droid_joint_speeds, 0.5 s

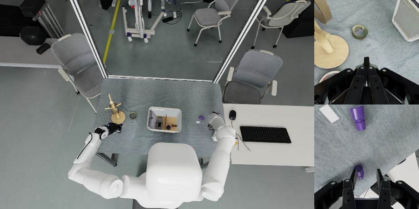R joints -75 -27 135 -39 15 -19 35, 489 -466 70, 19 -36 -91, 76 -54 37, 44. L joints -14 47 -28 -88 -29 -20 -40, 435 291 113, 53 -47 -70, -54 -83 15, 0. Camera -19 35 1291, 48 -2 -88, 0 -100 2

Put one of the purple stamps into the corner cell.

[0.15, 0.00, 0.01, 0.06, 0.03, 0.07, -0.12, 0.49, 0.08, 0.03, -0.04, 0.15, -0.24, -0.07, 0.18, 0.70]
